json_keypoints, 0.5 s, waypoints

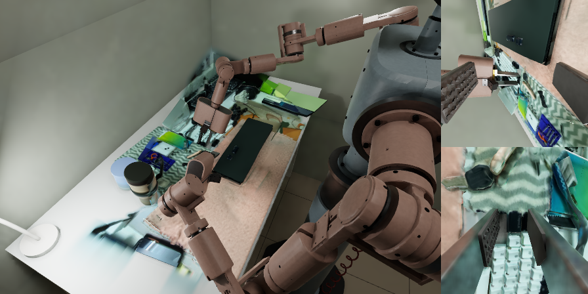R 589 -75 20, 21 25 -95, 98 -2 21, 30. L 447 111 117, 10 -87 -47, 3 48 -88, 82. Camera 137 677 822, 32 -65 -69, -90 -44 0
{"right": {"points": [564.1, -104.9, 134.0, 564.6, -74.8, 15.2, 613.3, -75.6, 25.7]}, "left": {"points": [434.6, 215.9, 173.7, 448.5, 135.3, 72.2, 445.7, 86.6, 161.8]}}

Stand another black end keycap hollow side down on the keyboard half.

{"right": {"points": [564.9, -104.4, 130.8, 568.6, -74.4, 12.7, 610.4, -75.1, 21.6]}, "left": {"points": [434.4, 215.9, 173.6, 448.2, 135.2, 72.3, 445.5, 86.7, 161.6]}}
